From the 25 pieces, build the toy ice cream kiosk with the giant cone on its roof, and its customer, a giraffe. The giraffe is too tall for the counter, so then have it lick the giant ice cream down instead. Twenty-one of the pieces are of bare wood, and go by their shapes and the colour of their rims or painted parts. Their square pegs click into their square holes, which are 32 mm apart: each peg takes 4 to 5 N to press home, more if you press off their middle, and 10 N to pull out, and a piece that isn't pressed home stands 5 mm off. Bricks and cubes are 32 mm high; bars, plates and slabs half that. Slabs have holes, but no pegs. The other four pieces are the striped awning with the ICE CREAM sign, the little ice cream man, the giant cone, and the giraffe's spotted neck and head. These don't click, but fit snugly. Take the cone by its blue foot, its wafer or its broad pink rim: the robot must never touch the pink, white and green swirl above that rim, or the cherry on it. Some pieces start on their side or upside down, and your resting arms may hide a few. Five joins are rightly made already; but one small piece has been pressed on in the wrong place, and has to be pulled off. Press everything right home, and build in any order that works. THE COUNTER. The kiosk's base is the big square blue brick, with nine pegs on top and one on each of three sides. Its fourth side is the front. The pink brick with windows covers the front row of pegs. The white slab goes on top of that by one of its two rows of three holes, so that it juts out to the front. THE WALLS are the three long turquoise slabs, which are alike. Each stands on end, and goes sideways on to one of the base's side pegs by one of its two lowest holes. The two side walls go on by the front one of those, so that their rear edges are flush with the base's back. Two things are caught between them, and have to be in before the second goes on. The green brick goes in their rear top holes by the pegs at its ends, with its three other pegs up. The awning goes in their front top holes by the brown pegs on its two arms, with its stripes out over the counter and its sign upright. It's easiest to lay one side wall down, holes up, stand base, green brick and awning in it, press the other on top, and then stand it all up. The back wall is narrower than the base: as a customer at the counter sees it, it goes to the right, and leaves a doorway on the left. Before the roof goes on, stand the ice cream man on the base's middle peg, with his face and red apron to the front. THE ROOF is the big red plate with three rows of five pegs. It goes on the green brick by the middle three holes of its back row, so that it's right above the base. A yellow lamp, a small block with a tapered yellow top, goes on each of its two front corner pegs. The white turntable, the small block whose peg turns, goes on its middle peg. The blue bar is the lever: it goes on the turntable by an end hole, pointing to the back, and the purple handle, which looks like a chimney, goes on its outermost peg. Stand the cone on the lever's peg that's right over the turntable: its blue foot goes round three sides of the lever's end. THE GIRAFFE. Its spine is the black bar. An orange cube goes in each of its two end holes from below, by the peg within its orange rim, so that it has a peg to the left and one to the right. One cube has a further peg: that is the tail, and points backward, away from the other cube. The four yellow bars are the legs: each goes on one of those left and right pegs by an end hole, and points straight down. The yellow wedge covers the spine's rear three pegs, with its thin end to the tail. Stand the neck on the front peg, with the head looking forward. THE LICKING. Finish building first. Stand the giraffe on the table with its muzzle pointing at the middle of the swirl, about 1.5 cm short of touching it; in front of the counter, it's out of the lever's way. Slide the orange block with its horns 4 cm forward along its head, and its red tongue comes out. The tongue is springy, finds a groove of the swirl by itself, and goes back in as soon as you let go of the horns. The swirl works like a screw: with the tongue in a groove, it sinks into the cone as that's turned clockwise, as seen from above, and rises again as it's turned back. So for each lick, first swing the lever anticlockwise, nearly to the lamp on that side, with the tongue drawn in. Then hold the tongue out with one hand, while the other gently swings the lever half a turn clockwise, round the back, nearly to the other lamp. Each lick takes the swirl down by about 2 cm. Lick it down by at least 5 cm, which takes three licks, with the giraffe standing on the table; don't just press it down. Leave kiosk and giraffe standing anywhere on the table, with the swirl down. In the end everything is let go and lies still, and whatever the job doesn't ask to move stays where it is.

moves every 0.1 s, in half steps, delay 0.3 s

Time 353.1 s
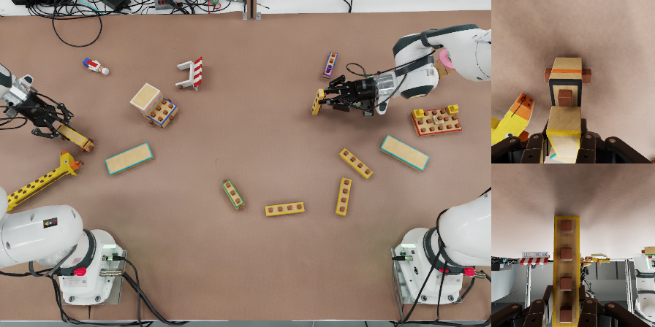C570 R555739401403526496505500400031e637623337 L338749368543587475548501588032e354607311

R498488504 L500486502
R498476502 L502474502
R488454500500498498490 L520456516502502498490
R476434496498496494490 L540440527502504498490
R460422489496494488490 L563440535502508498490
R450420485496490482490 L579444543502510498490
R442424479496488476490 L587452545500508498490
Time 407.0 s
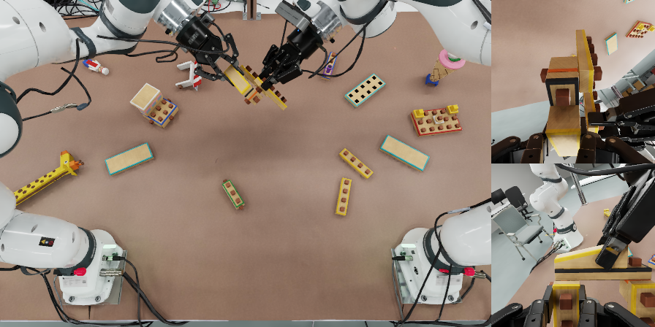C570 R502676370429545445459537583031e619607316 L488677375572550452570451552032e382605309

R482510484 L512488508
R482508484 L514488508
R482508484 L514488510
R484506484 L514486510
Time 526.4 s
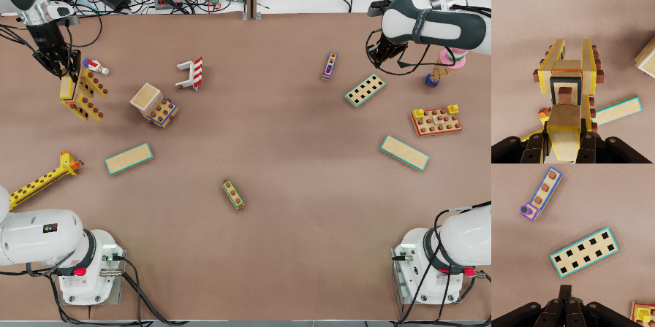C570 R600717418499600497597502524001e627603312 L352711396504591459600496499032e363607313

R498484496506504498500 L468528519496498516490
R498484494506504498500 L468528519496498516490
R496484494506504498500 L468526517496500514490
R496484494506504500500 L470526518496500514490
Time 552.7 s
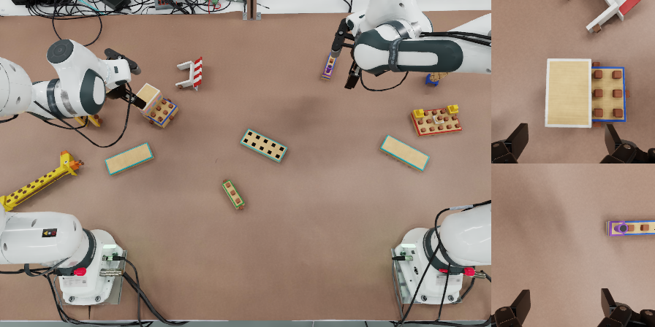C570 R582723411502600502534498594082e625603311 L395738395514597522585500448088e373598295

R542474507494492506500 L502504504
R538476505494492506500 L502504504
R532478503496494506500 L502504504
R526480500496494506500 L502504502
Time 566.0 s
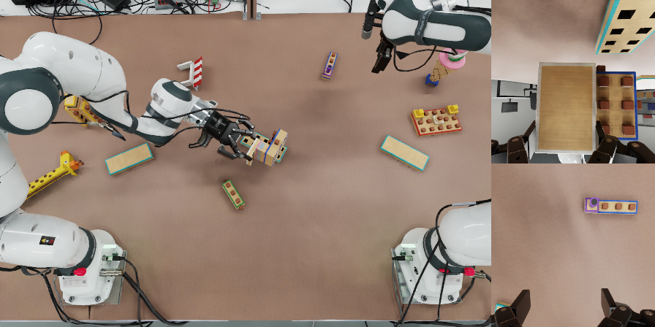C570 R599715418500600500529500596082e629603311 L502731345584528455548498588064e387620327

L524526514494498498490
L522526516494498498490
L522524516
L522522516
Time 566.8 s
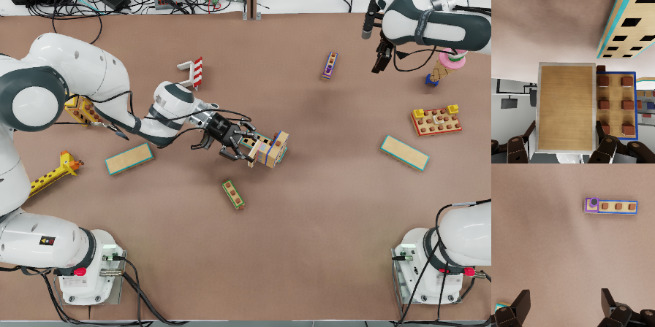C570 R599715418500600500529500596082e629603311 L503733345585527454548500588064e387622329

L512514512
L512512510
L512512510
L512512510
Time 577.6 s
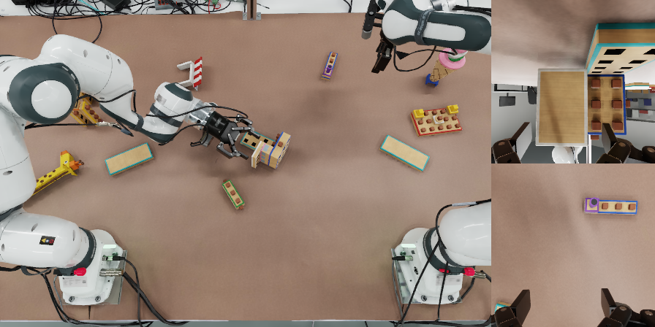C570 R599715418500600500529500596082e629603311 L499740353586524454547498588082e386628334

L431472443522534530491
L429486439521534532500
L429498437521532532500
L429512439521532532500
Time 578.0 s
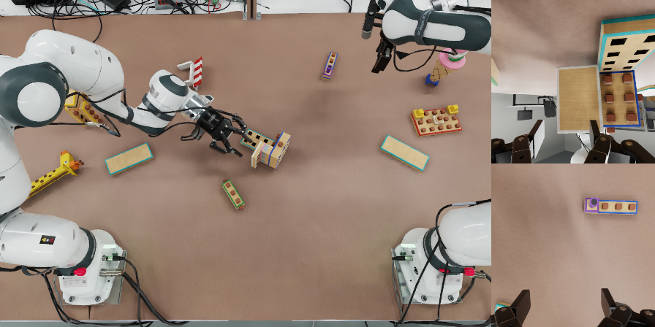C570 R599715418500600500529500596082e629603311 L491737349575537446560494579056e386622330

L429522441523532534500
L433530447525530534500
L441532451524526530500
L453522461520520524500
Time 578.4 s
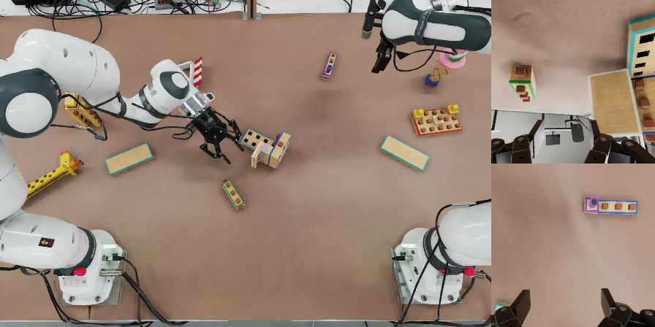C570 R599715418500600500529500596082e629603311 L483740341558553438575495566056e388617323

L459520465516514520500
L462516471512510518500
L466514473510508516500
L472510476508504514500
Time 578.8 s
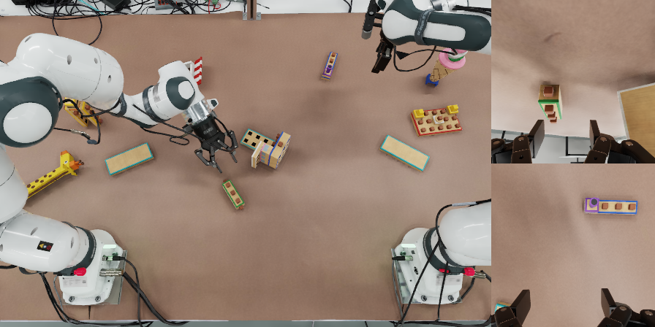C570 R599715418500600500529500596082e629603311 L478745336543565438584496554056e390614320

L476508478506500512500
L478506480504498510500
L478506480502498508500
L482506482502498508500
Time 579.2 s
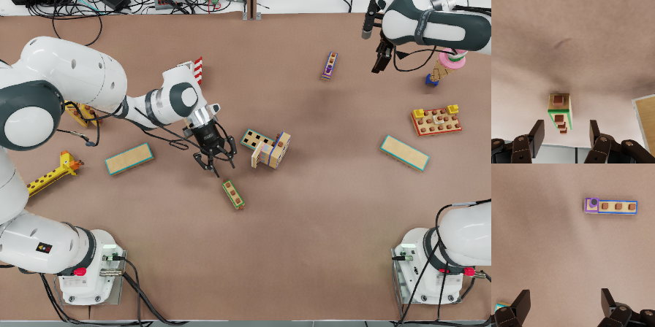C570 R599715418500600500529500596082e629603311 L476749333538569438586498551056e392614319

L486506482502498506500
L488502484502498506500
L490500486502498506500
L490498490
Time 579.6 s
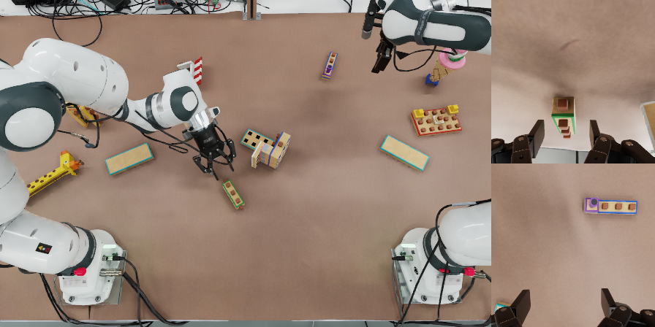C570 R599715418500600500529500596082e629603311 L475750332537569438586499551056e392614319

L490496492
L488496492
L488496492
L488496492
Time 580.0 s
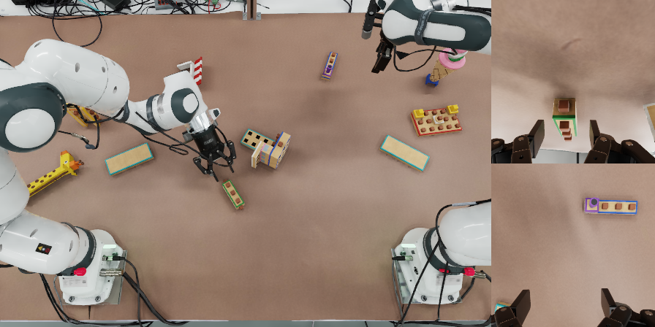C570 R599715418500600500529500596082e629603311 L475751331537570439586499550056e393614318

L488496492
L488496492
L490494492
L492492494
L494490496
L498492498
L500494500
hold
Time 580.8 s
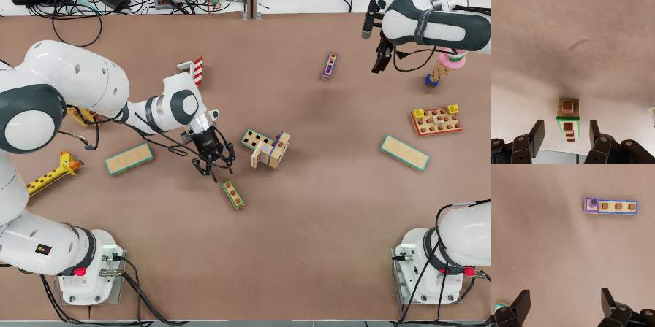C570 R599715418500600500529500596082e629603311 L474751330536571439586501551056e393613317

hold
hold
hold
hold
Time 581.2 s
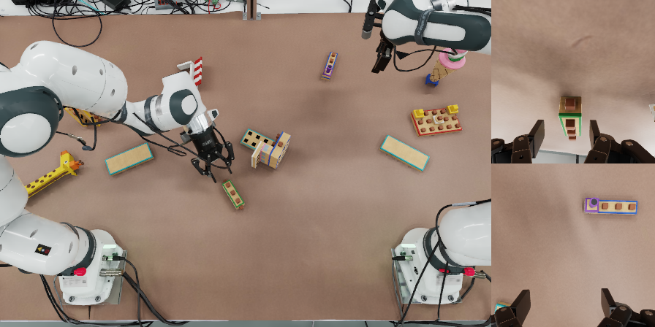C570 R599715418500600500529500596082e629603311 L473750330535571440586501551056e392612316

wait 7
L510516488500498498500
L516528478
L518532474500498498500
L520536472
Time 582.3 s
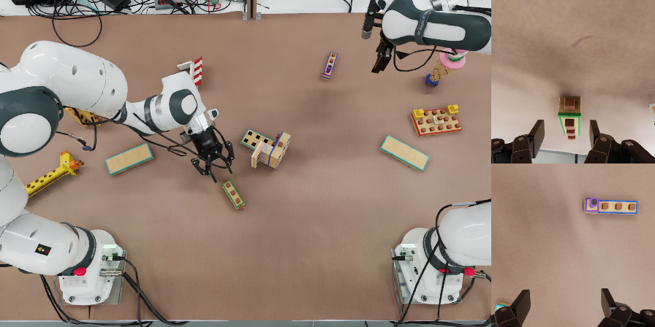C570 R599715418500600500529500596082e629603311 L474750330536571440585501552056e393612316

L520534474
L518530480
L518528482
L516524484
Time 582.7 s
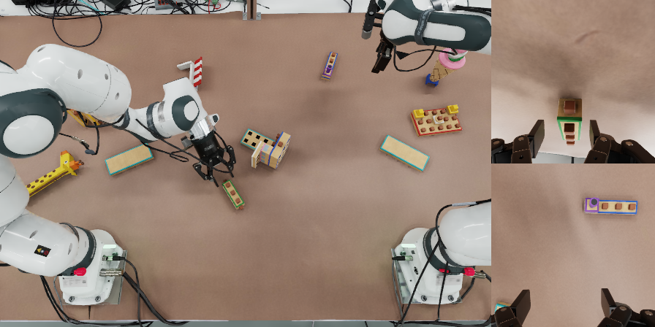C570 R599715418500600500529500596082e629603311 L475754326537572441584502554056e394613316

L516522486
L516522486
L516520486
L514518488
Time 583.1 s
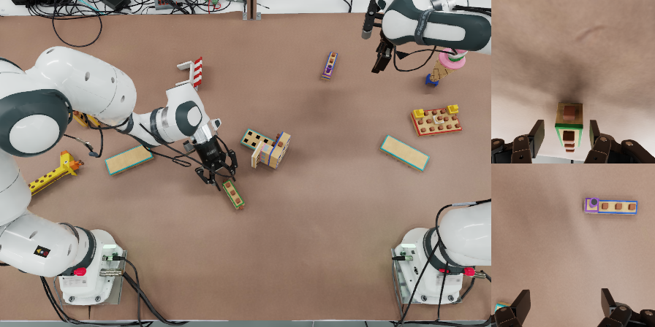C570 R599715418500600500529500596082e629603311 L477756324537571440584502554056e396615318

L512514490
L510512492
L510508494
L510508496
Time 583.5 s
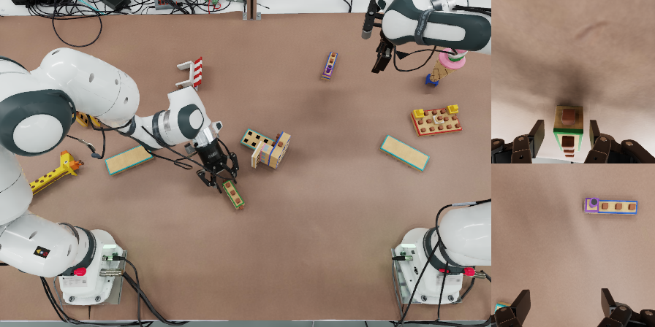C570 R599715418500600500529500596082e629603311 L477758323537571440584502554056e396615318

L510508496
L510508496
L510508496
L510508496
L510506496
L508504498
L506502502498500498490
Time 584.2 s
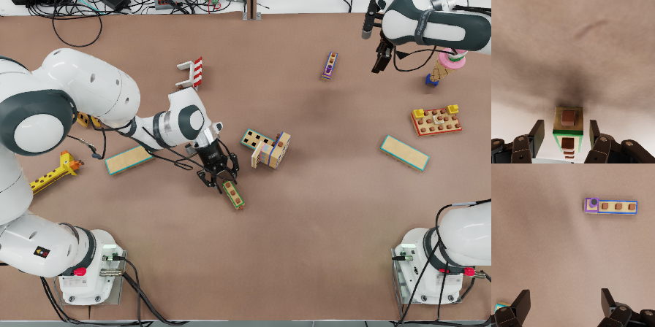C570 R599715418500600500529500596082e629603311 L478759322537571440585501553056e397616319

L504500504498500498490
L504498506500498498491
L504498506
L504498506
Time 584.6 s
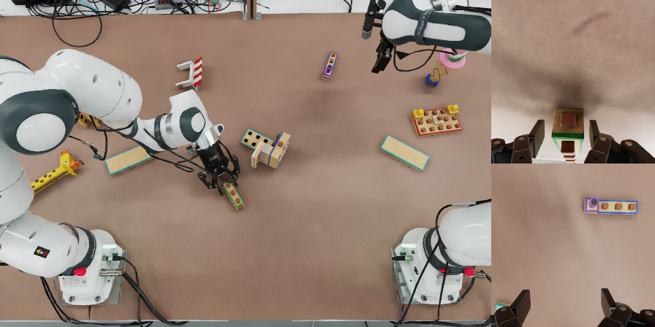C570 R599715418500600500529500596082e629603311 L478760321537571440585501553046e397616319

L502496504
L502496504
L502496504
L500498504
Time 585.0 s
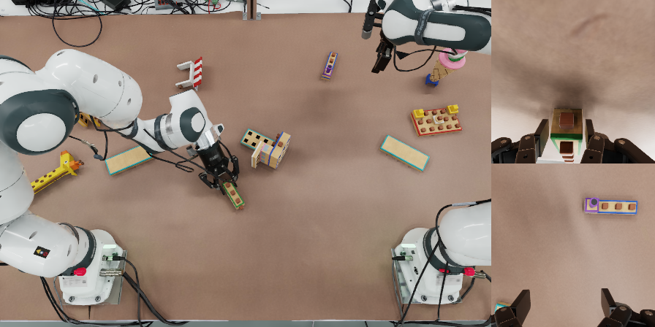C570 R599715418500600500529500596082e629603311 L479760322537571441585500553046e397616319

L500498504
L500496504498500500460
L500496504498500500460
L500496504498500500460
L500496504498500500468
L500496504498500500468
L500496504498500500468
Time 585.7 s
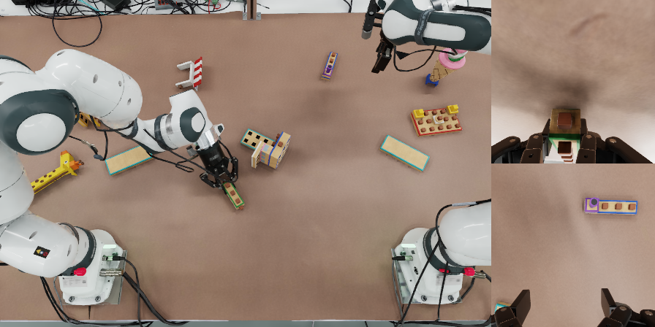C570 R599715418500600500529500596082e629603311 L479760322537571441585500553032e397616319

L500496504
L502496502
hold
hold
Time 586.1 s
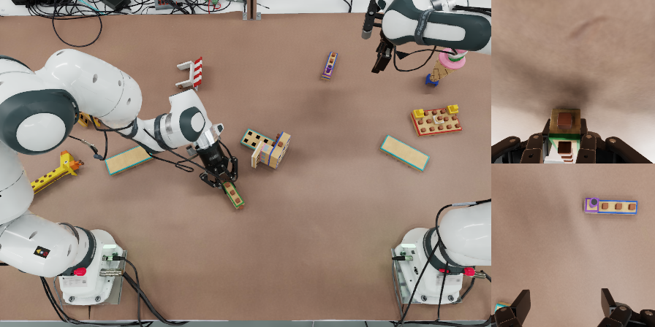C570 R599715418500600500529500596082e629603311 L478760322538571441584500554032e397616319

hold
hold
hold
hold
hold
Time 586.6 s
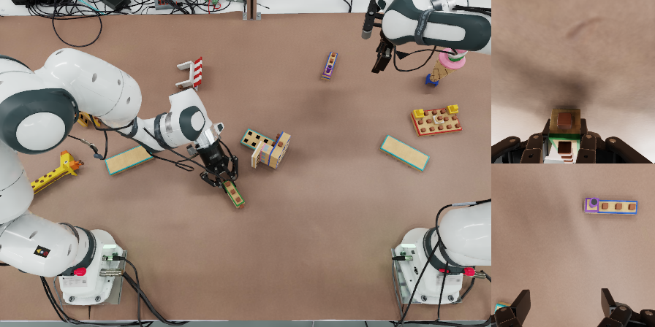C570 R599715418500600500529500596082e629603311 L479759322538571440584500554032e397617320

hold
L498488500
L498474502
L500444506
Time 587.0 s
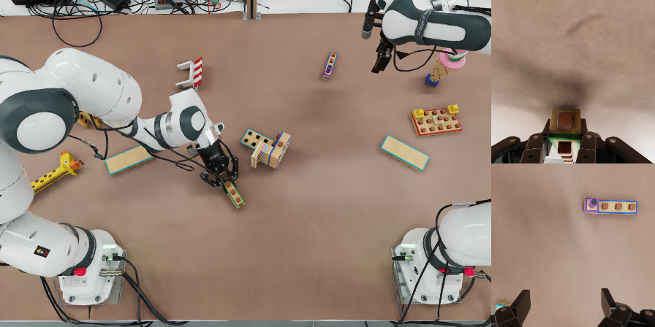C570 R599715418500600500529500596082e629603311 L479759322538571440585500553032e397617320

L498418510
L498390516510510490490
L496372520518518480490
L496366524526526472490
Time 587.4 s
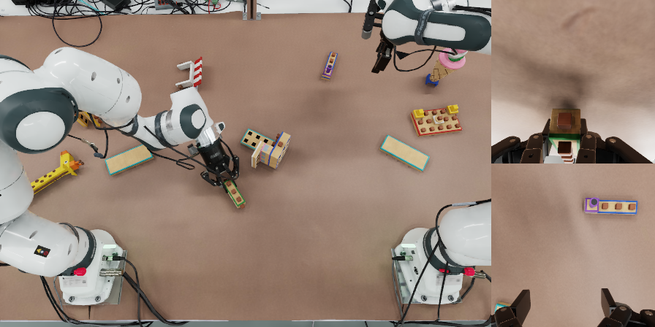C570 R599715418500600500529500596082e629603311 L480755323538569438585501553032e395615318

L496368526531530468490
L498380528533534467490
L502390530533534467490
L505404532533534467490
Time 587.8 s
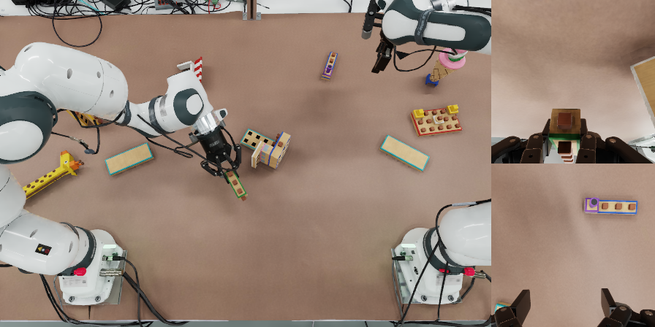C570 R599715418500600500529500596082e629603311 L482738327540569440589487544032e391609311

L511416536531534466490
L513426536531536466490
L515434538531536464490
L515440536533536465490
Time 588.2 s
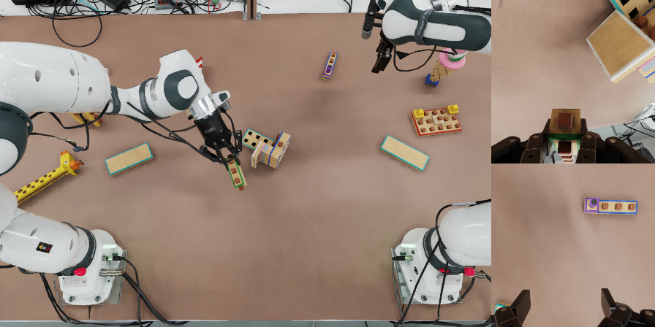C570 R599715418500600500529500596082e629603311 L484724333542571443591466526032e388604304

L513444536533536467490
L511450534533536467490
L509452532533536467490
L508456530533536467490
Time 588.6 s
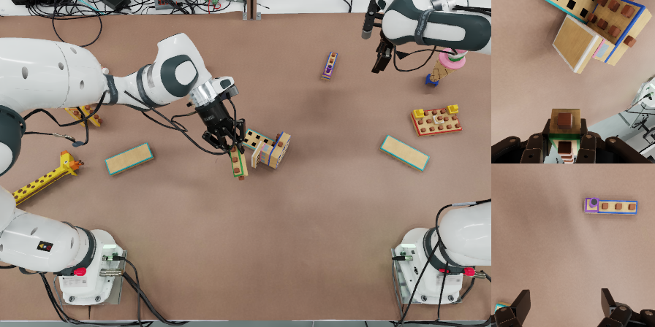C570 R599715418500600500529500596082e629603311 L487716339545571446586449504032e387603303

L506462528535536469490
L502466528535536469490
L502470526535536469490
L500476526535536469490
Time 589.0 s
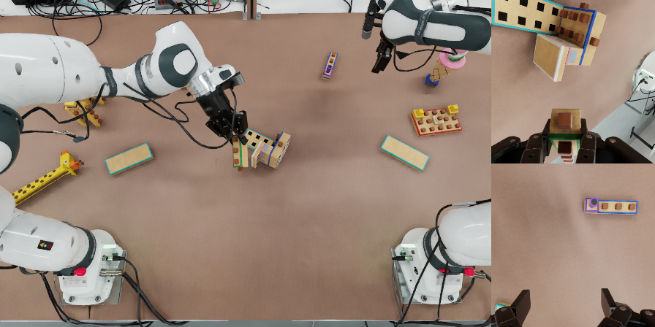C570 R599715418500600500529500596082e629603311 L489712345548571448575437482032e387603303

L500480526537536469490
L502484526537536469490
L504488528537534469490
L508494530539534469490
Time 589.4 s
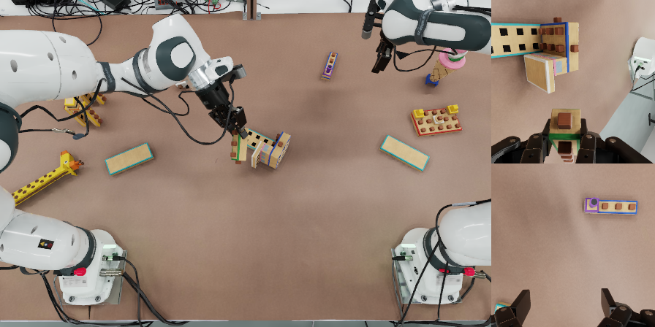C570 R599715418500600500529500596082e629603311 L489709349550571451560431460032e386603304

L509498532539532469490
L513502534539532469490
L517506534537532469490
L521510536537534469490
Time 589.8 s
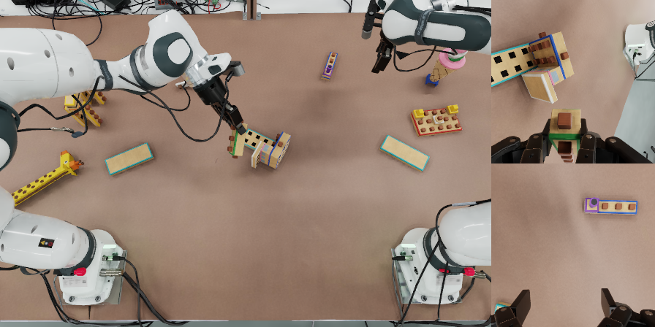C570 R599715418500600500529500596082e629603311 L488709353551572453540432439032e385603304

L523514538537534469490
L527518540537534469490
L527520542537534469490
L527522542536532471490
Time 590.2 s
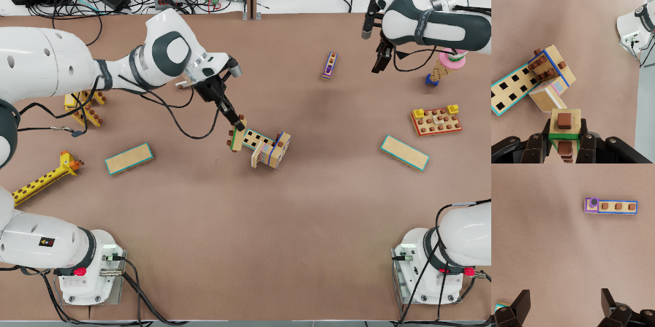C570 R599715418500600500529500596082e629603311 L489710357553573457519440422032e385604306

L527522542538532471490
L527526542538534471490
L525526542538534471490
L525530542538534473490
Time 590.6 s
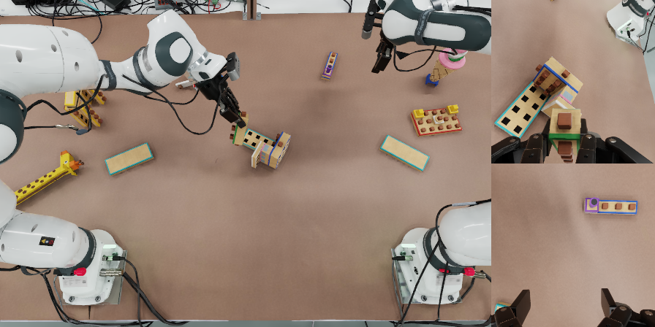C570 R599715418500600500529500596082e629603311 L491714362556572460497453412032e385606310

L525534544538534473490
L523540542540534475490
L523546540540534475490
L521546534538530477490
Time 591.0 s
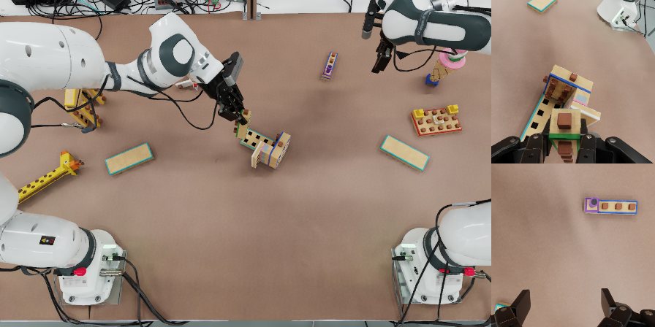C570 R599715418500600500529500596082e629603311 L493718368559572463476471407032e385609314

L520542528534528479490
L518542524524520484490
L516540520518512490490
L516536518512506494490
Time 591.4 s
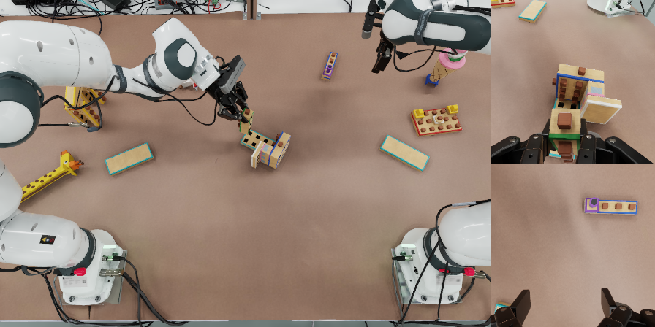C570 R599715418500600500529500596082e629603311 L494725372561571466459491409032e386613320

L514532514510504496490
L514528510508502496490
L514524508508502496490
L512520506506502496490
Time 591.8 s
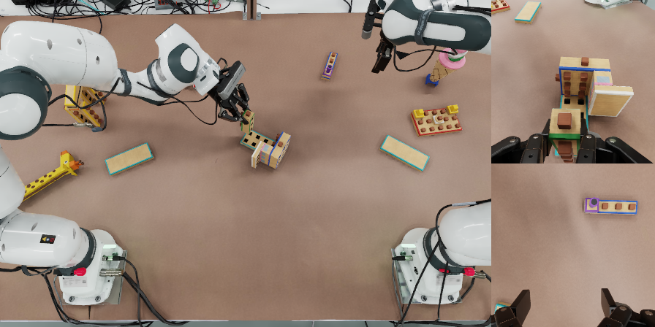C570 R599715418500600500529500596082e629603311 L495731374562571466455496411032e386616324

L512520506506502498490
L512520506506502498490
L512518506508502498490
L512516506508502498490
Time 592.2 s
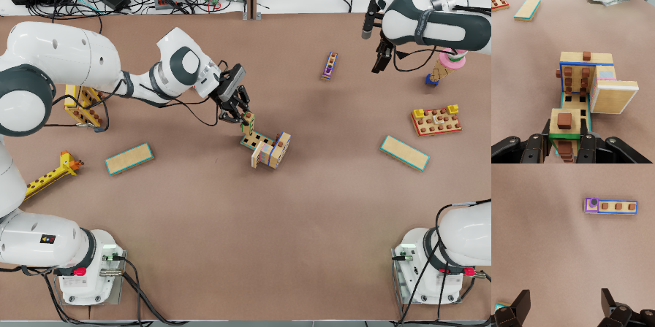C570 R599715418500600500529500596082e629603311 L495733374562571466455497411032e386618326

L510512506508502498490
L510510504506502498490
L510508504506502498490
L510506504506502498490
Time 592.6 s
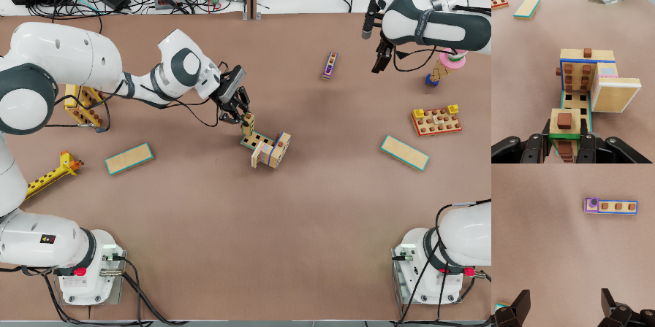C570 R599715418500600500529500596082e629603311 L495735374562571466455497411032e386619327

L510506504506502498490
L510506504508502498490
L510506504508502498490
L510506504506502498490
L510506504506500498490
L510506504506500498490
L510506504506500498490
L510506502506500498490
L510506502506500498490
L510504500
L508504500
L508504500
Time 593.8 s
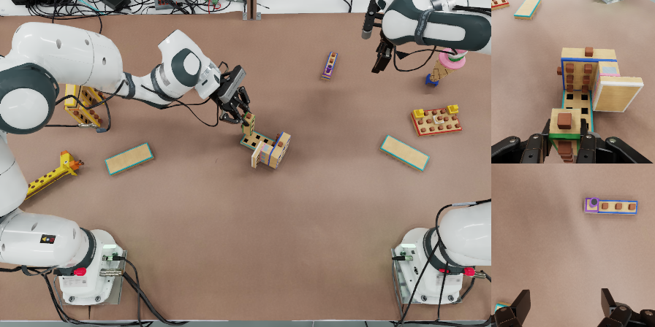C570 R599715418500600500529500596082e629603311 L495735375562571467455498411032e386619327

L506504500
L506504500
L506502500
L506502498
L506502498
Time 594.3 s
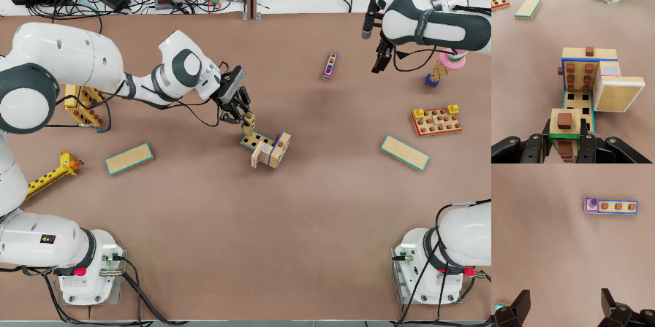C570 R599715418500600500529500596082e629603311 L496736375562571467455498411032e386620327

L506502498
L506502498
L506502498
L504502498
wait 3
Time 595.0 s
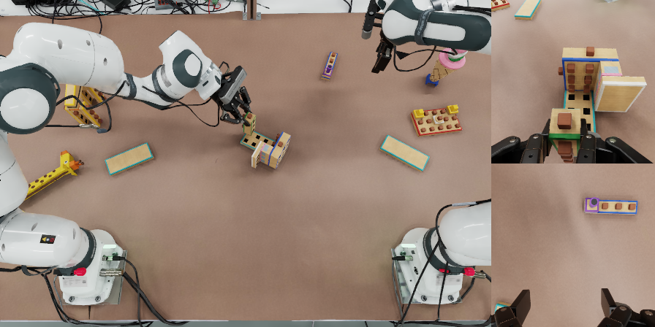C570 R599715418500600500529500596082e629603311 L496736375562571467454500411032e386620327

hold
hold
hold
hold
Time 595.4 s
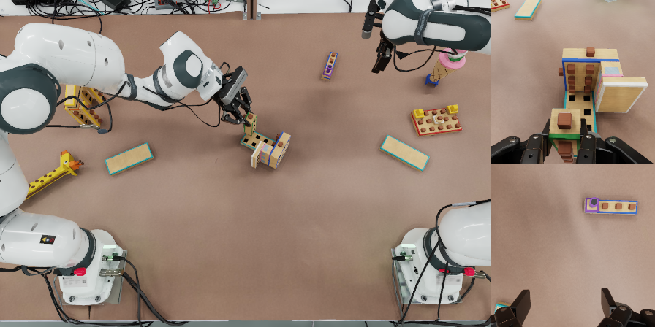C570 R599715418500600500529500596082e629603311 L497736375563571468454500411032e387620327

hold
hold
hold
hold
